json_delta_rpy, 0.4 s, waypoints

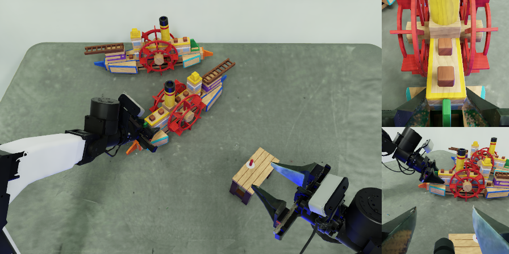R 224 -153 212, 67 71 -22, 73 -68 0, 59. L 444 102 70, 59 -54 -61, -70 -71 -5, 31. Camera -7 -8 715, 57 0 -82, 1 -100 0

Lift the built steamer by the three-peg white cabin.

{"right": {"position": {"x": -0.3, "y": 0.3, "z": 0.0}, "rotation": {"roll": 0.0, "pitch": 0.1, "yaw": -0.1}}, "left": {"position": {"x": -8.9, "y": -2.7, "z": -5.7}, "rotation": {"roll": -2.9, "pitch": 2.6, "yaw": -17.2}, "grip": 0.00}}
